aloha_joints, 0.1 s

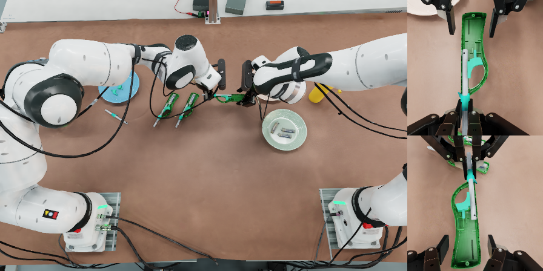R joints 11 29 29 -125 42 166 -90, 468 -103 82, 4 50 -86, 100 -9 -1, 61. L joints -13 41 -33 -103 18 145 38, 480 21 88, -1 -24 -97, -100 2 0, 12. Camera -40 44 1050, 33 1 -95, -2 -100 -2
[-0.224, 0.713, -0.581, -1.794, 0.314, 2.530, 0.657, 0.13, 0.195, 0.501, 0.505, -2.176, 0.739, 2.904, -1.579, 0.69]

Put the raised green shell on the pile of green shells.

[-0.224, 0.713, -0.581, -1.794, 0.314, 2.530, 0.657, 0.00, 0.175, 0.502, 0.531, -2.178, 0.766, 2.910, -1.620, 0.70]
